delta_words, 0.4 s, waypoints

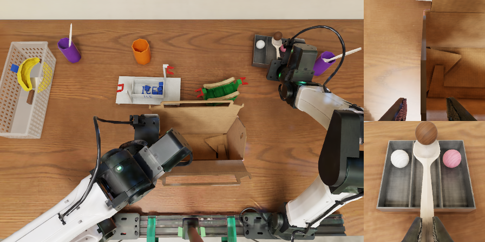R 333 698 450, 11 64 76, 99 0 -14, 10. L -75 604 136, -3 87 49, 100 1 5, 35. Camera 788, 1 94 33, 100 -1 0

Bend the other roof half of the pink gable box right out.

R right 0 tipaway 0 close 10 L down 1 tipaway 0 close 35
